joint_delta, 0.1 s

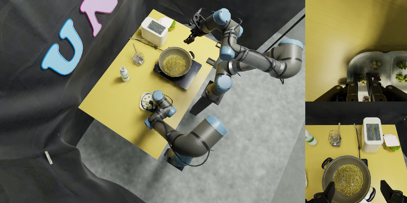R joints -73 -55 -111 -78 83 15, 379 -363 414, 47 0 -88, 0 -100 0, 87. L joints -107 -97 -134 -39 88 -127, 343 57 19, 0 0 -100, 94 34 0, 19. Camera 196 374 1440, 13 -22 -97, -85 -53 1

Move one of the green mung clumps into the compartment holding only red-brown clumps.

L500501502497500500506
